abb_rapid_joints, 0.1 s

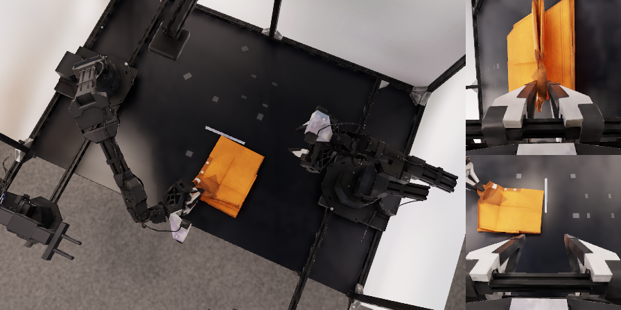R joints 1 -54 50 -1 49 2, 1 -223 251, 0 71 -71, 100 0 0, 56. L joints -44 46 -16 56 78 -48, -218 -16 57, 65 -50 -57, -63 6 -77, 12. Camera -354 -192 1281, 23 10 -97, 40 -91 0
T_ROB_R: MoveAbsJ [0.6,-53.9,50.4,-1.3,49.0,1.6], vmax, fine, tool0;
T_ROB_R: g_MoveTo 55.5;
T_ROB_L: MoveAbsJ [-44.3,45.7,-16.1,56.3,78.2,-47.9], vmax, fine, tool0;
T_ROB_L: g_MoveTo 12.1;

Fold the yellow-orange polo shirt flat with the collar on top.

T_ROB_R: g_MoveTo 55.9;
T_ROB_L: MoveAbsJ [-45.0,45.7,-16.7,56.2,78.4,-48.2], vmax, fine, tool0;
T_ROB_L: g_MoveTo 0.0;
